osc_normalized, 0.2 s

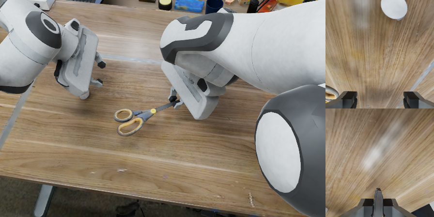R 545 16 105, -29 42 -86, -81 -59 -1, 11. L 587 234 137, 6 -61 -79, 99 11 -1, 54. Camera 93 -15 794, 52 7 -85, 14 -99 0

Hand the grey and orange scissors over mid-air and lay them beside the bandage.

[0.045, 0.119, 0.032, 0.006, -0.002, -0.081, 1.00, -0.026, -0.090, 0.028, 0.043, -0.006, 0.068, -0.46]
